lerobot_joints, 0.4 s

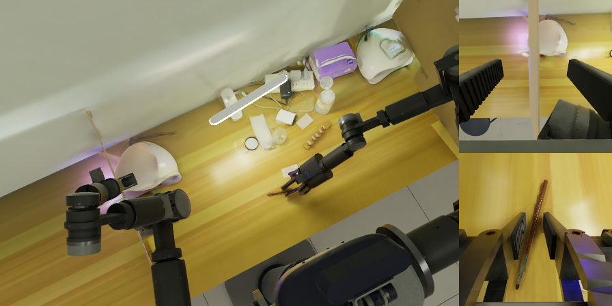R joints -8 63 -29 -102 86 26 -18, 320 -107 18, 0 57 -82, 100 0 0, 23. L joints 0 105 63 100 75 -148 -112, 462 385 423, 30 2 -95, -1 -100 -2, 75. Camera 133 202 1429, 27 -12 -95, -43 -90 -1
{"right_j1.pos": -8.0, "right_j2.pos": 62.7, "right_j3.pos": -29.3, "right_j4.pos": -102.1, "right_j5.pos": 85.6, "right_j6.pos": 26.3, "right_j7.pos": -17.5, "right_grip.pos": 30, "left_j1.pos": -0.3, "left_j2.pos": 105.0, "left_j3.pos": 63.0, "left_j4.pos": 100.4, "left_j5.pos": 75.3, "left_j6.pos": -147.9, "left_j7.pos": -111.7, "left_grip.pos": 100}

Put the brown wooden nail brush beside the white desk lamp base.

{"right_j1.pos": -7.8, "right_j2.pos": 62.7, "right_j3.pos": -29.3, "right_j4.pos": -102.4, "right_j5.pos": 84.8, "right_j6.pos": 26.3, "right_j7.pos": -16.1, "right_grip.pos": 0, "left_j1.pos": -0.2, "left_j2.pos": 105.3, "left_j3.pos": 63.2, "left_j4.pos": 100.4, "left_j5.pos": 75.4, "left_j6.pos": -147.9, "left_j7.pos": -111.9, "left_grip.pos": 100}
